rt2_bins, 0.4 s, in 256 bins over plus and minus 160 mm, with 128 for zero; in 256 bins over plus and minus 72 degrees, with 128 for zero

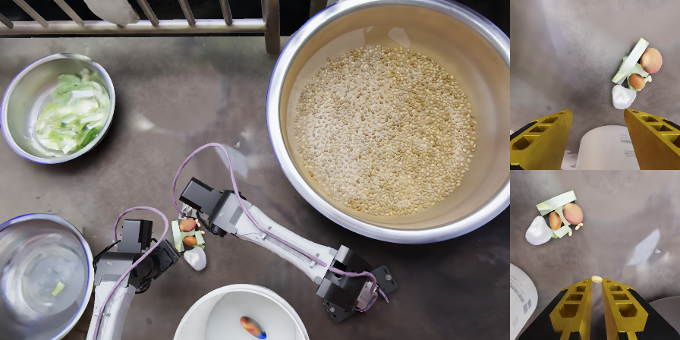R 357 -94 140, 21 11 -97, 80 -59 10, 12. L 318 117 104, -1 -1 -100, 23 -97 1, 69. Camera 192 -170 1083, 23 -5 -97, -47 -88 -7

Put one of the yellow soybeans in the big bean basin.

0 127 62 175 138 117 102 235 118 88 109 129 128 123 66
